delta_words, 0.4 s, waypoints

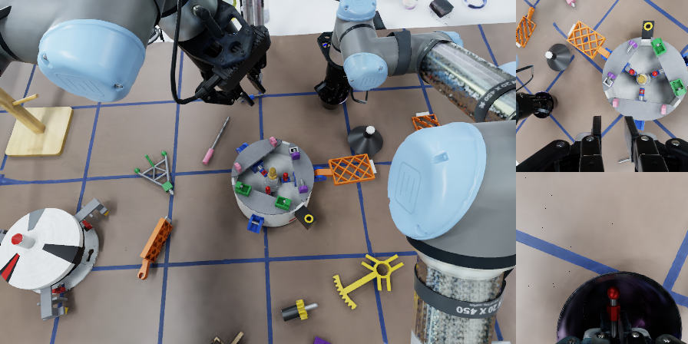R 182 786 587, 0 100 0, 90 0 43, 11. L -28 448 353, 37 93 6, -67 31 -68, 25. Camera 803, -4 91 42, 100 4 0

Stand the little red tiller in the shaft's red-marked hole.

R left 9 up 98 near 13 tipaway 3 ccw 5 tipleft 4 close 11 L right 0 tipaway 0 close 1
